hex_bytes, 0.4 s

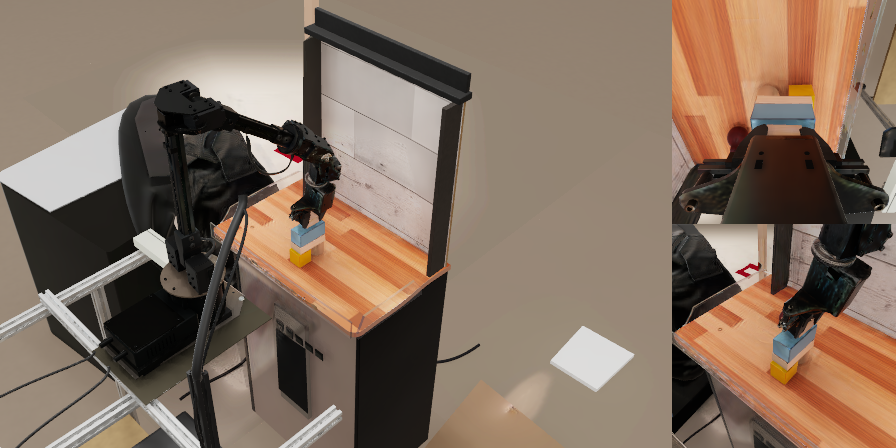R -49 874 1094, -14 98 16, -73 1 -68, 29. Camera 975, 0 63 78, 100 0 0

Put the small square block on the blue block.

8127FB84881080C7AAAE2
